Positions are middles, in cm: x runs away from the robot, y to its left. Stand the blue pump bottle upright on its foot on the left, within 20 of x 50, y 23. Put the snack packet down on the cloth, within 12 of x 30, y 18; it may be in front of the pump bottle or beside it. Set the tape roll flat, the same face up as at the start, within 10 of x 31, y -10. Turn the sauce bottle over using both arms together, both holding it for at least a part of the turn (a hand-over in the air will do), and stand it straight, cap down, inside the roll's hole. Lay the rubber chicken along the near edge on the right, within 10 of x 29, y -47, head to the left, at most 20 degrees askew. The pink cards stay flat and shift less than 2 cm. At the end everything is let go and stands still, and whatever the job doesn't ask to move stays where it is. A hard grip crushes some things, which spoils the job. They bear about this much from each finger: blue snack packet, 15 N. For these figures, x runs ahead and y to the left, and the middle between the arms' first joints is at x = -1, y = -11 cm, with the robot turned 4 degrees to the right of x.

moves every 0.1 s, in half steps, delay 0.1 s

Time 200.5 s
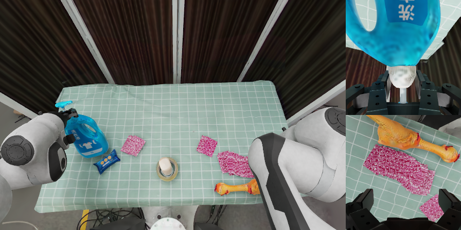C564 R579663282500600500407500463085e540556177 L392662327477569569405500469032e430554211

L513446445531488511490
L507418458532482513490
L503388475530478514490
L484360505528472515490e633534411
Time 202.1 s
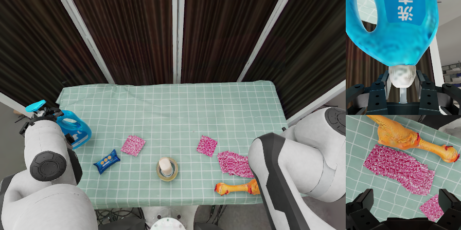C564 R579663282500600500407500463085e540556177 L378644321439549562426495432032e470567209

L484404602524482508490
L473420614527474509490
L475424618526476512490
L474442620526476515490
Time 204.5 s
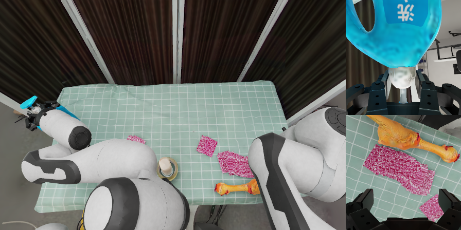C564 R579663282500600500407500463085e540556177 L361657330419535547448494414032e485597244

L559506586508510490490
L558506589508512490490
L558506589507512489490
L558506589507512489490
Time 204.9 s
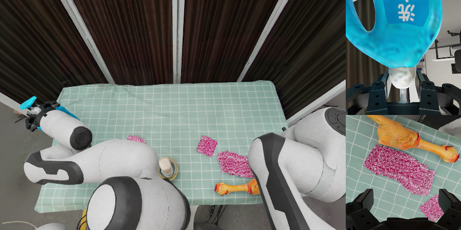C564 R579663282500600500407500463085e540556177 L361657330418534546449495414032e486597244

L558506589507512489490e500502500
L561506589507512489490e502502499
L561482589505512485490
L562460586503512482490
L561456585501510478490
L562452584502512477490
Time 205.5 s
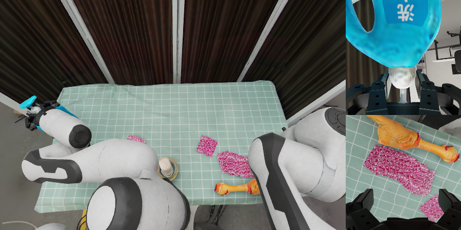C564 R579663282500600500407500463085e540556177 L361657331419537545450493414032e486597243

L559454583506512480490
L556454581510514482490
L554454582511514484490
L552454583510516486490
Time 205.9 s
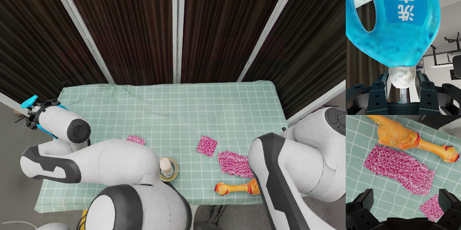C564 R579663282500600500407500463085e540556177 L362657331419541543451493413032e486595241

L552454583510516486490
L552454583510516486490
L550454580511514488490
L538454568511512491490
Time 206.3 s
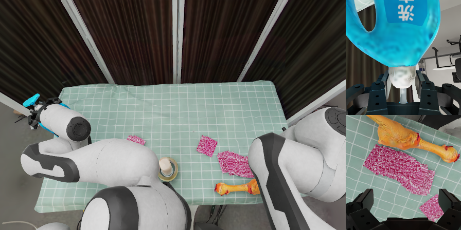C564 R579663282500600500407500463085e540556177 L366656335422544545448495415032e485593240

L522458550511508495490
L505470527507504500490
L495488508
L493500497
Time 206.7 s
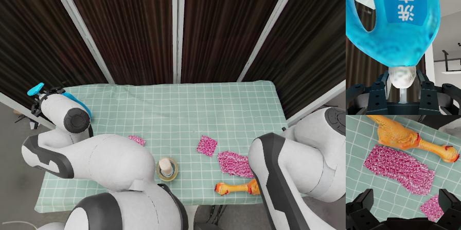C564 R579663282500600500407500463085e540556177 L369651341426544550444501417032e483588238

L494504494
L495504496
L498504497
L498502497
